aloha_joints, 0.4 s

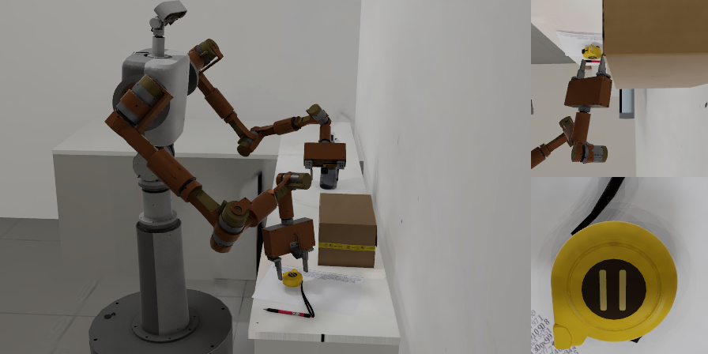R joints 145 -63 -136 -94 47 105 111, 512 -316 48, 13 -17 -98, -80 -60 0, 84. L joints 47 86 -78 -80 -73 77 -123, 602 131 194, 0 -87 -49, 100 0 1, 84. Base. Head -10 50. Camera 576 -1908 934, -9 94 -34, 100 9 0
[0.816, 1.504, -1.369, -1.399, -1.267, 1.336, -2.151, 1.00, 2.526, -1.099, -2.373, -1.633, 0.826, 1.833, 1.937, 1.00, 0.000, 0.000, 0.000, -0.174, 0.872]

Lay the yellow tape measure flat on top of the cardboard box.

[0.816, 1.504, -1.369, -1.399, -1.267, 1.336, -2.151, 1.00, 2.513, -1.107, -2.383, -1.605, 0.807, 1.796, 1.929, 1.00, 0.000, 0.000, 0.000, -0.173, 0.870]
